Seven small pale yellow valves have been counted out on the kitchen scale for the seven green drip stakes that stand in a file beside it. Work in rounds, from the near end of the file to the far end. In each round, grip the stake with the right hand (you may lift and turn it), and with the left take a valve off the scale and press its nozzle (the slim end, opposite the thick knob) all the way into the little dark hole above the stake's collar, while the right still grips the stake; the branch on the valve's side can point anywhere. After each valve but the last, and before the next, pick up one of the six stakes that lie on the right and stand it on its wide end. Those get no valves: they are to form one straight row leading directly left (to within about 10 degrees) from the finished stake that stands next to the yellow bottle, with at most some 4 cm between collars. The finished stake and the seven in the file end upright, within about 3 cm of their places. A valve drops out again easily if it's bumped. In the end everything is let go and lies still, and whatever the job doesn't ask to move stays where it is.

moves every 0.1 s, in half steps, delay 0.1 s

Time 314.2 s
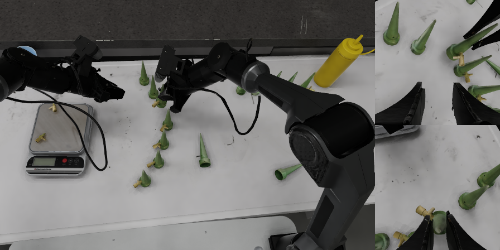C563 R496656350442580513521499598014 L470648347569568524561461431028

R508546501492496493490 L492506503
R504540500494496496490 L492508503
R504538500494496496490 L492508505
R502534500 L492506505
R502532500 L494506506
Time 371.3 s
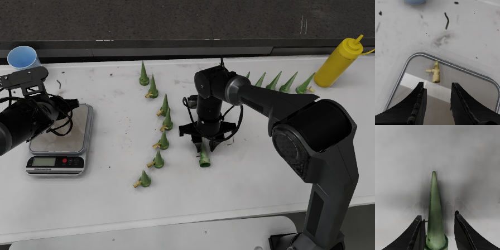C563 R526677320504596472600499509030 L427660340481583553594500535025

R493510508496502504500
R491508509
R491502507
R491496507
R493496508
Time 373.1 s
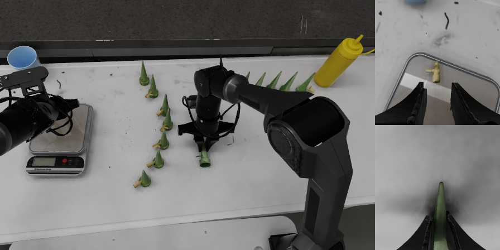C563 R525678321502595470600500508013 L427660340481583553594500535025

R500498500500500500488
R500500500500500500488
R500494498
R500488498504500502490
R500470502510500505490
R502454504515500509490
R503452512527502514490
R505460520535502517490
R504468532543504519490
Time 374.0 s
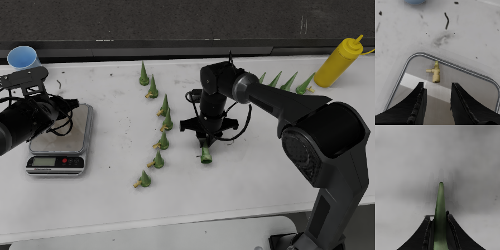C563 R525671322497598479600505508013 L427660340481583553594500535025

R505474538547504521490
R505476544551502522490
R504476548553502520490
R502474552555502520490
R502472558557502520490
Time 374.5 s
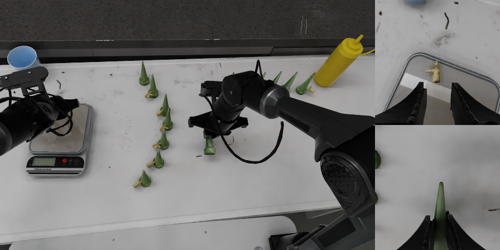C563 R527666327485599506598515509013 L427660340481583553594500535025

R502468560557502518490
R501466562559502516490
R501462564561502516490
R503458568563502515490
R503454572563502513490
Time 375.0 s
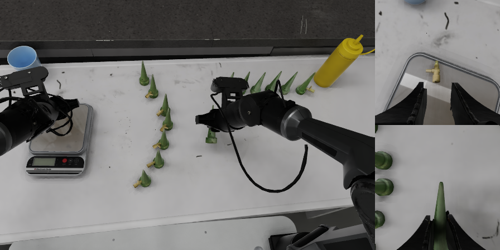C563 R529662334475590536597521514013 L427660340481583553594500535025

R503450574565502513490
R503444574567502511490
R504440577570500509490
R504436579572502507490
R504432579572504507490
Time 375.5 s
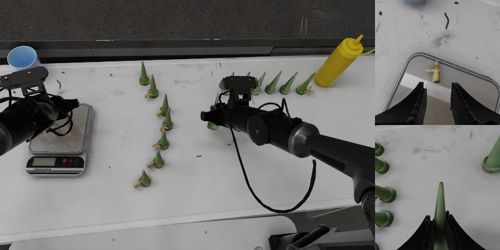C563 R531657343472573562596520520013 L427660340481583553594500535025

R506438581572504503490
R508448581570504501490
R510454579570504497490
R510454579572504497490
R507458575571504495490
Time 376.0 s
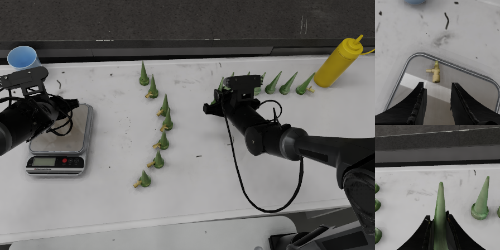C563 R534654355474549583597512523013 L427660340481583553594500535025

R503460572567504495490
R495476564552500496490
R491486564540500499490
R486488559532498502490
R482484553528496502490
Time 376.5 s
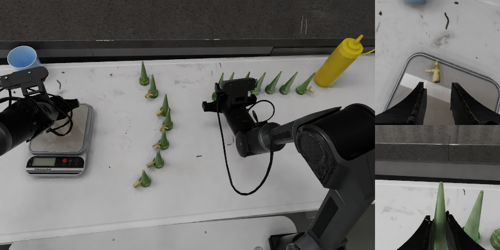C563 R536662365479535591598501521013 L427660340481583553594500535025

R481478545528496504490
R481464537528496504490
R484466531526496504490
R486474525524496504490
R486478521522496504490
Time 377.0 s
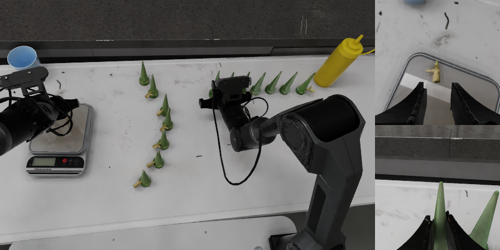C563 R535666370480533592598500521013 L427660340481583553594500535025

R487484517520496503490
R489490515516496503490
R489494511516496503490
R492498505514496503490
R492498503512496503490
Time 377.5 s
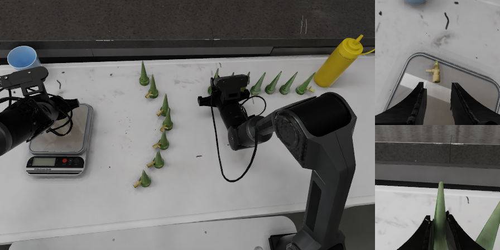C563 R534666372480529594598500521013 L427660340481583553594500535025

R492498501510496503490
R492498501508496503490
R492498501508496503490
R492498501508496503490
R492498501508496503490
R492498501506496502490
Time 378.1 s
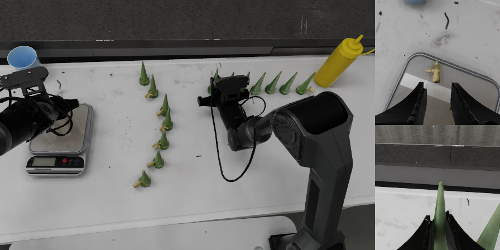C563 R534666372479527594598499522013 L427660340481583553594500535025

R494498500506496502490
R494498500506498502490
R494496500
R494496500
R496498500
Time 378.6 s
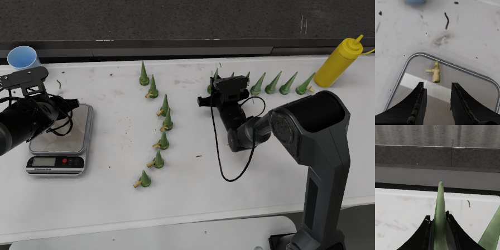C563 R534666373478525594597500522013 L427660340481583553594500535025

R494498498
R496498500
hold
hold
R498498500500500500516
R498498500500500500516
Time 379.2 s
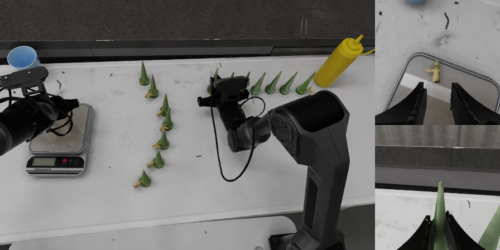C563 R534666373478524595597500522014 L427660340481583553594500535025

R500498500500500500512
R502474506508500503500
R503462510514500503500
R503462510512500503500
R503466508510500503500
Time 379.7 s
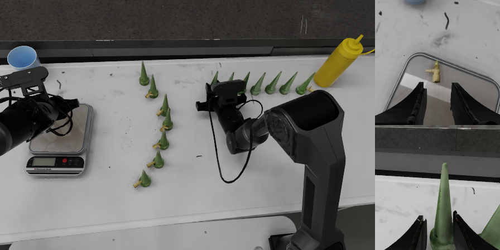C563 R533670371478529593597500523027 L427660340481583553594500535025

R504474500508500503500
R503484492
R506484474
R509480461
R510464449
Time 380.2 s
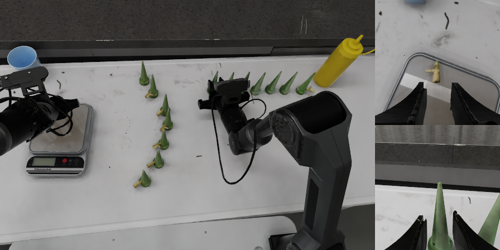C563 R534666370477526594597500523027 L427660340481583553594500535025

R510450443502498500500
R500442450500496496500
R491442459499494490500
R469464484487490479500
R452488501478488470500
